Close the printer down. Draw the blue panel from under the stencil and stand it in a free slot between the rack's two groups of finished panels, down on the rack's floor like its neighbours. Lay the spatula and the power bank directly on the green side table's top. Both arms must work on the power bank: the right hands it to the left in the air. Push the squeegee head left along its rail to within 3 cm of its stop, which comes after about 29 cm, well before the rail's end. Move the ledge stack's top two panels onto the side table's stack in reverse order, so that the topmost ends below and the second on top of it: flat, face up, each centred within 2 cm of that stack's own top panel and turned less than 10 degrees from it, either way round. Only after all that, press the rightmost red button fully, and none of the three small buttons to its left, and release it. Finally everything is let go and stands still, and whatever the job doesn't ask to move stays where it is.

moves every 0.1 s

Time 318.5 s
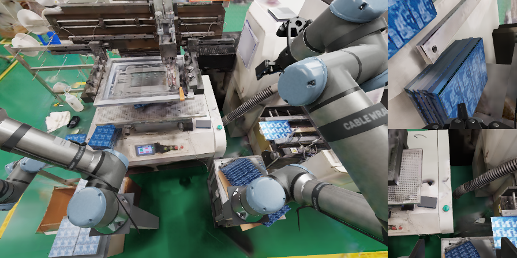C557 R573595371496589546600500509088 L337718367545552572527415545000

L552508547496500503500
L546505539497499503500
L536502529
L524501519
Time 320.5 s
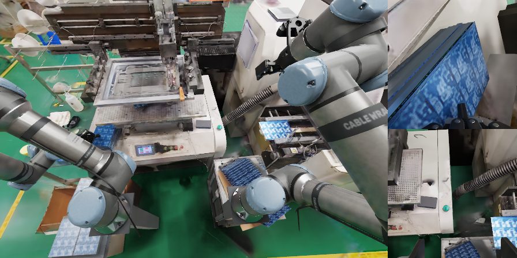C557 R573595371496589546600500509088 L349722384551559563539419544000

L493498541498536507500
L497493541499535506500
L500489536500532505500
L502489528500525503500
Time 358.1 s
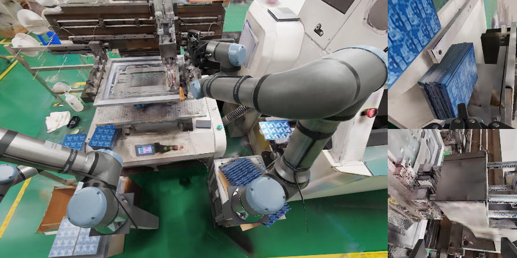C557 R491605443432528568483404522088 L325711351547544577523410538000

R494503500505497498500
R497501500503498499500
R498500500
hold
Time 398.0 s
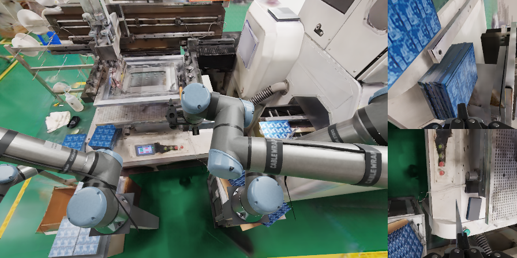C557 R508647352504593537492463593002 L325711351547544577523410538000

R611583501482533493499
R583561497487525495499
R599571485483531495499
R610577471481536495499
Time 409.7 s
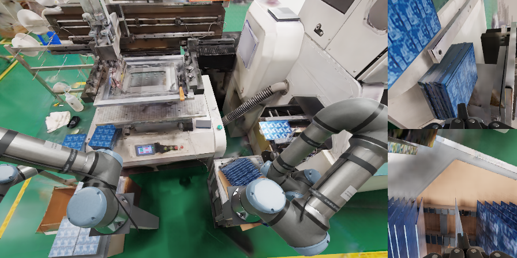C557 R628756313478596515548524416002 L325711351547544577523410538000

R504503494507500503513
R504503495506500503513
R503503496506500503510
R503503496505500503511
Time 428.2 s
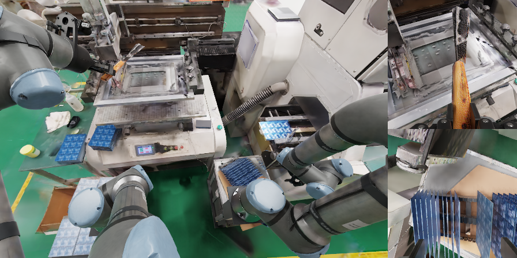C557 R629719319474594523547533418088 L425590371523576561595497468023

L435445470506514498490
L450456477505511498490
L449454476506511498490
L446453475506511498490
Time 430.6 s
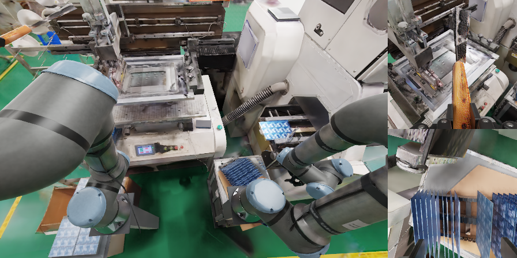C557 R629719319474594523547533418088 L379553351546567558579500438023

L473521506496498499490
L461530509494496499490
L451541513492495498490
L442551517490494498490
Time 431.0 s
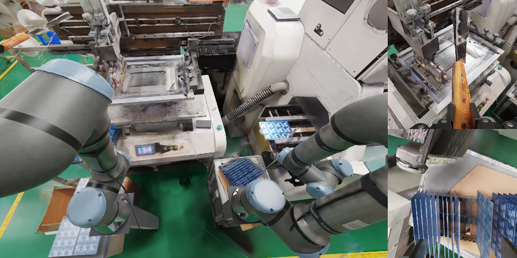C557 R629719319474594523547533418088 L371560353545569556580496441023

L435561521489492498490
L430570526488491498490
L427579530488490498490
L427588535487488498490
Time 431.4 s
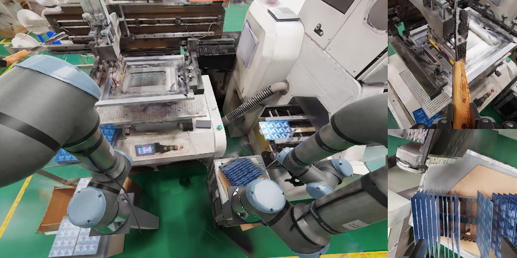C557 R629719319474594523547533418088 L355576358542574553584490447023

L429595538487487499490
L433601542487486499490
L438606544488485499490
L444609546488484499490
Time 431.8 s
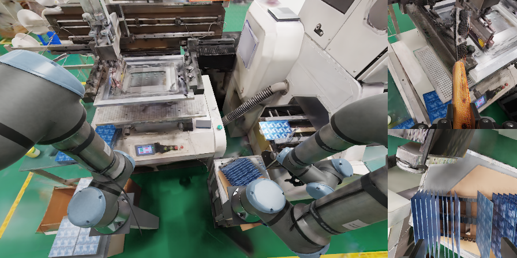C557 R629719319474594523547533418088 L338599368537579549590484459023

L452611547489484500490
L460612547490483500490
L468610546491483500490
L476607544492483500490
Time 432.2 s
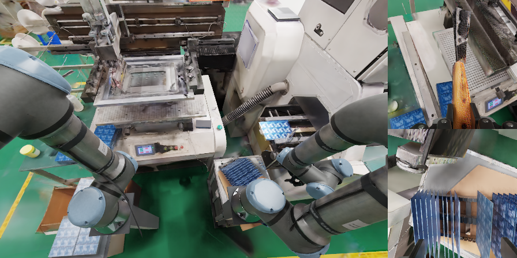C557 R629719319474594523547533418088 L327626379530583547594481473023

L484603541492483500490
L491597538493483500490
L497590534494484500490
L501582530496485500490
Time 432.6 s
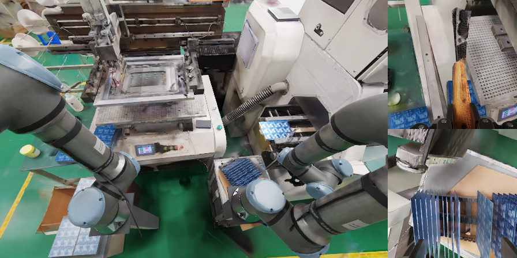C557 R629719319474594523547533418088 L324649389524586545597480488023

L505573526497487500490
L507563522498488500490
L508552518498490500490
L508541514498492500490
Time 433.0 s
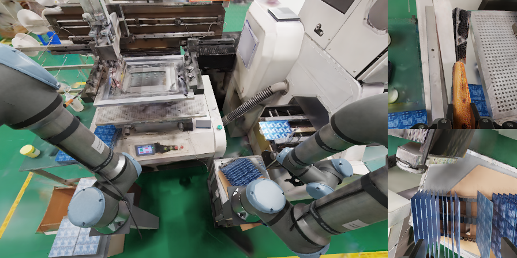C557 R629719319474594523547533418088 L325665394519587546598480498023

L506529509499494500490
L504519506499496500490
L502511503
L501507502
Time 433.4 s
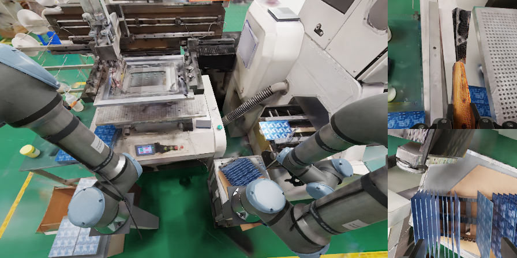C557 R629719319474594523547533418088 L326670396517587546598480503023

L501504501
L501503500
L500502500
hold
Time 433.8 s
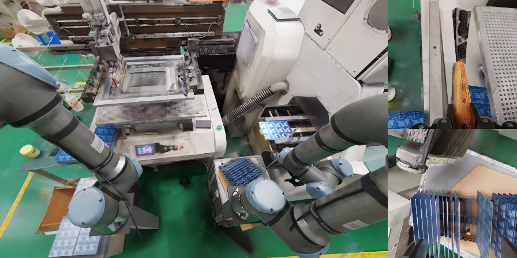C557 R629719319474594523547533418088 L326671396517587546598480503023

hold
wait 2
L497502502
L488510508501500502490
L475523517502499503490
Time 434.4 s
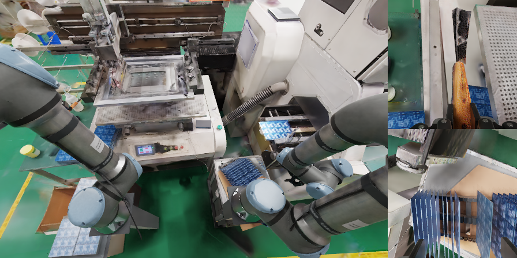C557 R629719319474594523547533418088 L325672397517587546598480503023

L460539528504498505490
L448558538506497506490
L439575545507496508490
L435592549508495509490
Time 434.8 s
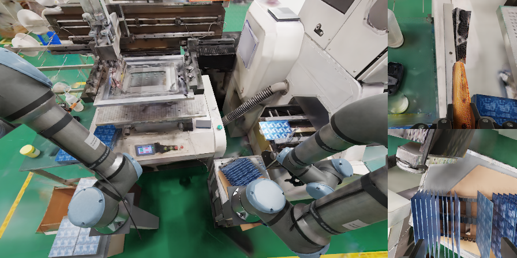C557 R629719319474594523547533418088 L314685405511586549599484504023

L436605549509495510490
L453584537507496508490
L458591535507496508490
L465595531508496508490
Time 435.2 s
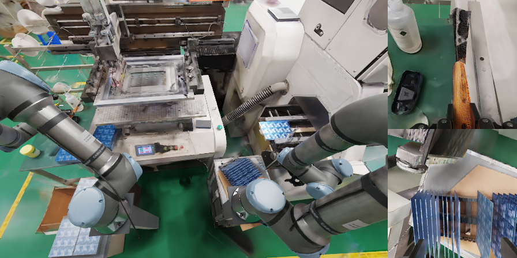C557 R629719319474594523547533418088 L301708415503583555599491507023

L469603529508496508490
L476606526509496508490
L483600520508497507490
L490585515507497506490
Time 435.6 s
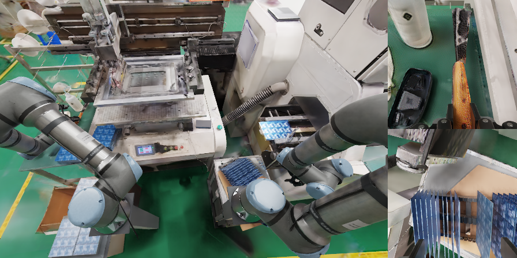C557 R629719319474594523547533418088 L294732421496580560599497510023

L495564510505498504490
L498541506504499503490
L500524503
L500512502
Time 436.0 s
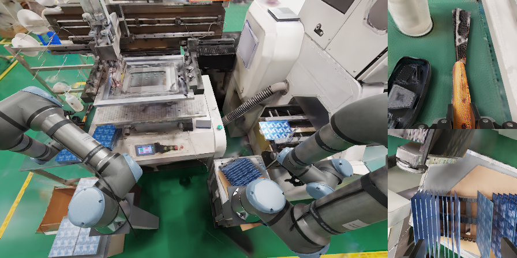C557 R629719319474594523547533418088 L293744423493577563599500511023

L500505501
L500502501
hold
hold
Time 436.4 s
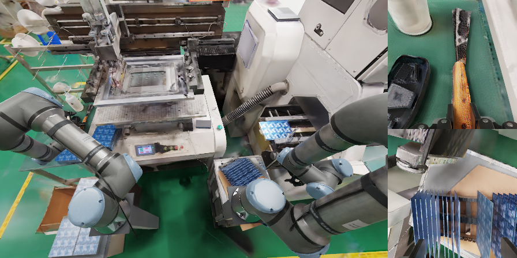C557 R629719319474594523547533418088 L293746423493577564599500511023

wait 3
L500500500
L500502500
L500503500
L500504500
L500503500
L500503500
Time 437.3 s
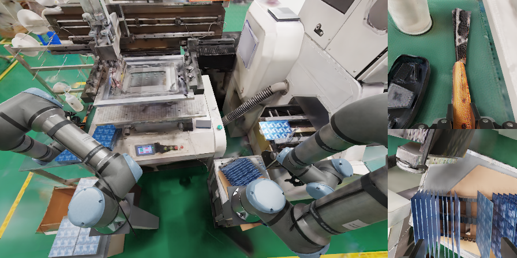C557 R629719319474594523547533418088 L293746423493577564599500511023

L500503500
L500504500
L500504500
L500503500
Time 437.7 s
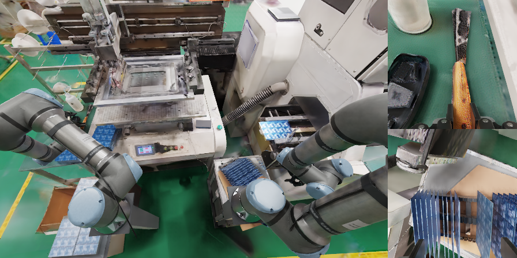C557 R629719319474594523547533418088 L293747423493577564599500511023

L500503500
L500504499
L500504499
L500504499
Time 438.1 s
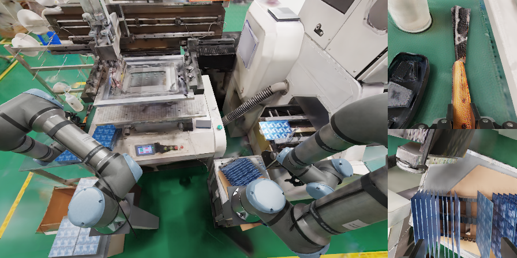C557 R629719319474594523547533418088 L293748423493577564599500511023

L500503499
L500500500
hold
L500499500
hold
L500499500500500500517
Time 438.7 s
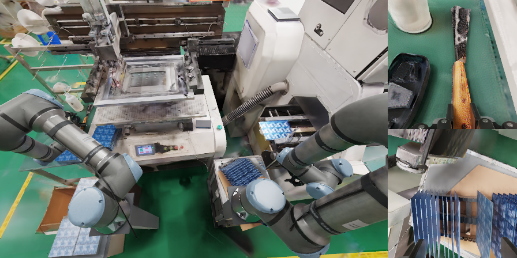C557 R629719319474594523547533418088 L293748424493577564599500511023

L500499499500500500517
L500499499500500500517
L500499499500500500517
L501478498500500500514
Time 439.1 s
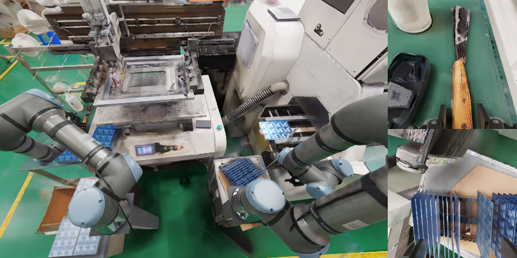C557 R629719319474594523547533418088 L293748424493577564599500511040

L501456496
L509440487500506500508
L517432477500511500508
L525431467500517500514
